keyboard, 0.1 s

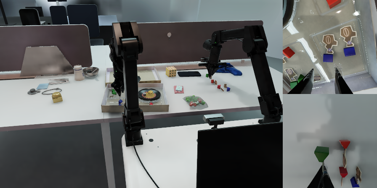R 422 496 1126, -2 100 1, 99 2 13, 2. L -104 487 903, 3 100 -2, -34 -1 -94, 34. Camera 559, 0 48 88, 100 0 0

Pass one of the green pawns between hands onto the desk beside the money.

R> x2
